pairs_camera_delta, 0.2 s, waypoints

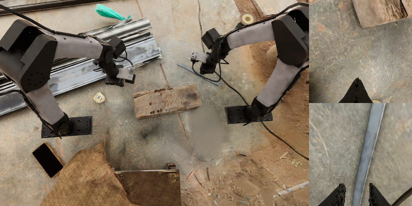R 265 -176 843, -13 30 95, 35 -88 32, 27. L -164 -88 760, 20 48 85, -14 88 -46, 0. Camera 828, 4 -24 -97

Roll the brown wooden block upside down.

R: position x=-8 y=+20 z=-22 rotation rx=+3.9 ry=-10.6 rz=-5.2 grip=+1 | L: position x=+21 y=-3 z=+7 rotation rx=-0.2 ry=+3.2 rz=+4.5
